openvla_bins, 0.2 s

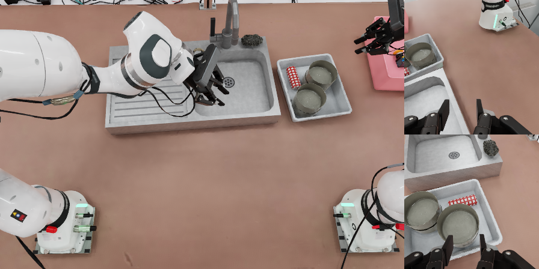R 572 -323 997, -59 20 78, 14 -93 34, 41. L 66 -118 871, 68 46 58, -37 89 -27, 41. Camera 1037, -1 -36 -93

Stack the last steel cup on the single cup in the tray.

131 129 122 128 128 128 118 128 128 128 128 128 128 117
